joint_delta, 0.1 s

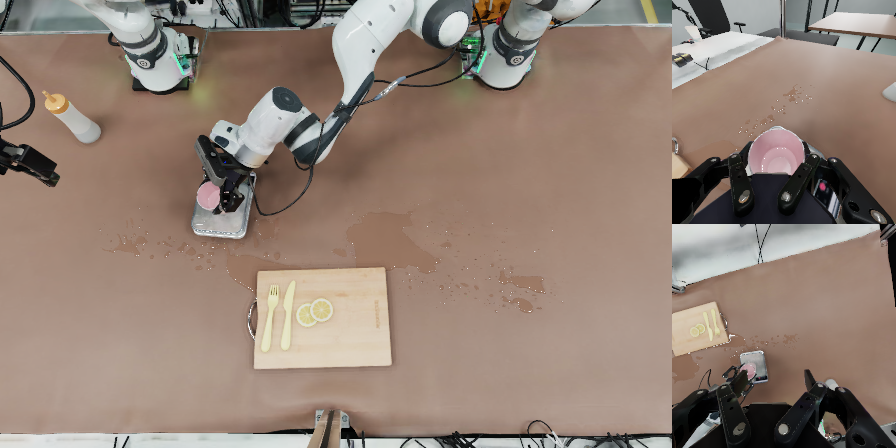R joints -2 0 5 -95 -1 96 18, 564 -489 438, 2 -3 -100, -22 -97 2, 85. L joints -73 74 19 -49 -41 167 22, 468 -302 104, 36 -64 -68, -86 -50 1, 75. Camera 864 34 1036, -33 -2 -94, 0 100 -2

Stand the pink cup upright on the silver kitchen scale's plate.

R480450478418522567403500 L497498504492501501498510
